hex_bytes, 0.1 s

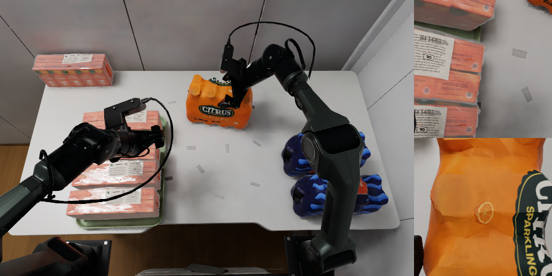R 70 712 471, -53 84 11, 18 -1 98, 93. L -152 662 272, 20 91 37, 93 -29 21, 100. Camera 862, 2 92 40, 100 -2 0

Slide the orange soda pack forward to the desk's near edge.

7F47538078517F57F777A80080080080080080000D
